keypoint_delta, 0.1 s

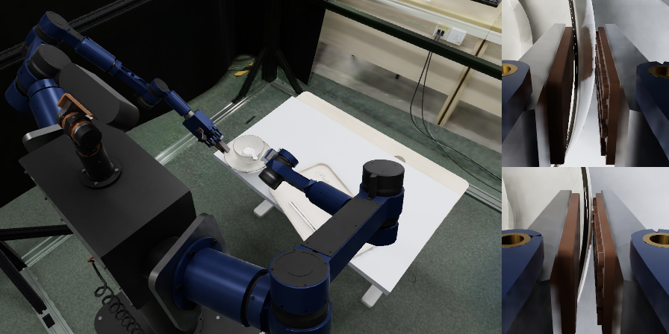R 63 1036 870, -13 79 60, 76 46 -45, 5. L -99 1040 943, 67 68 -29, -66 73 19, 8. Camera 1104, 0 77 64, 100 0 0

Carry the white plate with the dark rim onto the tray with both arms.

R514488490504503498497499502 L514487491505495498494507501
